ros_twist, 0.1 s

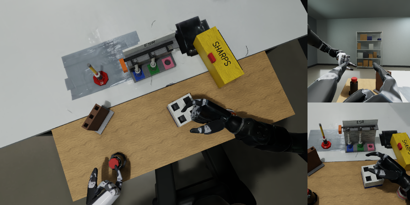R 351 11 234, -11 94 33, 99 12 0, 52, tips 4 90 179, 5 157 194, -8 97 125, -27 96 127, -46 99 126. L 287 292 149, 82 -12 -55, -14 -99 1, 53, tips 37 88 158, 40 162 168, 38 104 105, 57 107 99, 74 111 95. Camera 339 122 841, 15 -5 -99, -30 -95 0

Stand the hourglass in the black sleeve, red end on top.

right_twist: {linear: {x: 0.000, y: 0.000, z: 0.000}, angular: {x: 0.00, y: 0.00, z: 0.00}}
right_gripper: {position: 0.058}
right_thumb: {thumb_x: 0.000, thumb_y: 0.000, thumb_z: 0.000}
right_index: {index_x: 0.000, index_y: 0.000, index_z: 0.000}
right_middle: {middle_x: 0.000, middle_y: 0.000, middle_z: 0.000}
right_ring: {ring_x: 0.000, ring_y: 0.000, ring_z: 0.000}
right_little: {little_x: 0.000, little_y: 0.000, little_z: 0.000}
left_twist: {linear: {x: -0.002, y: 0.047, z: 0.074}, angular: {x: 0.06, y: -0.03, z: -0.01}}
left_gripper: {position: 0.060}
left_thumb: {thumb_x: 0.000, thumb_y: 0.000, thumb_z: 0.000}
left_index: {index_x: 0.000, index_y: 0.000, index_z: 0.000}
left_middle: {middle_x: 0.000, middle_y: 0.000, middle_z: 0.000}
left_ring: {ring_x: 0.000, ring_y: 0.000, ring_z: 0.000}
left_little: {little_x: 0.000, little_y: 0.000, little_z: 0.000}
